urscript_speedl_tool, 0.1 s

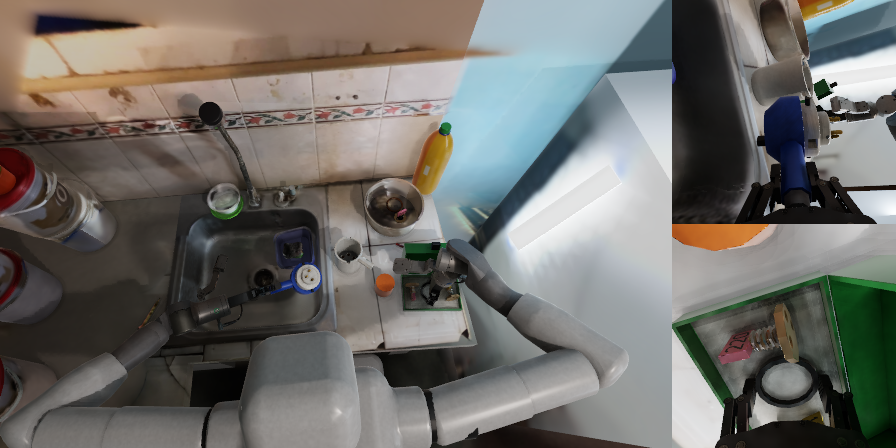R 277 1064 296, 0 100 0, 26 0 97, 59. L -188 964 281, 88 26 40, 34 -93 -12, 24. Camera 1238, -2 89 45, 100 2 0

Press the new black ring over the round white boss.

speedl(in_tool([0.000, 0.000, 0.000, 0.00, 0.00, 0.00]), a=5) # right
rq_move(189) # right
speedl(in_tool([0.000, 0.000, 0.000, 0.00, 0.00, 0.00]), a=5) # left
rq_move(255) # left
